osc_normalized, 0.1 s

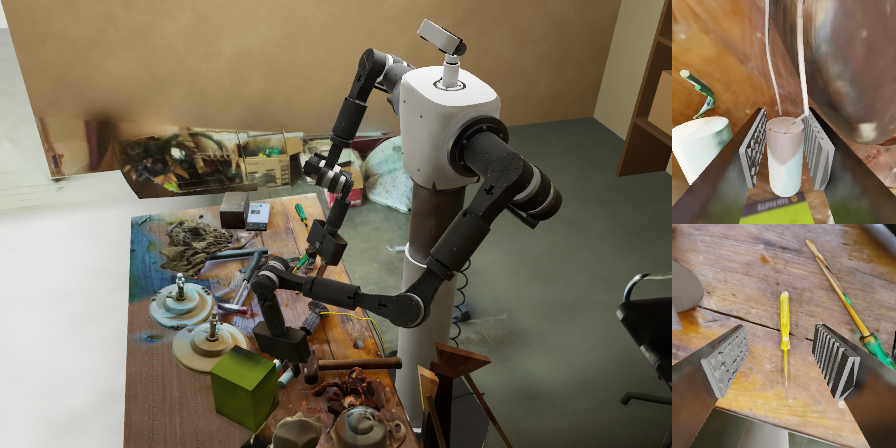R 405 3 70, 41 8 -91, 18 -98 0, 50. L 576 321 20, -18 10 -98, -63 76 20, 26. Camera 871 1473 1297, -28 -78 -56, -94 34 0

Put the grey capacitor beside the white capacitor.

[0.003, -0.001, 0.002, -0.004, 0.006, -0.004, -0.26, 0.001, 0.008, -0.002, 0.010, -0.001, 0.002, 1.00]
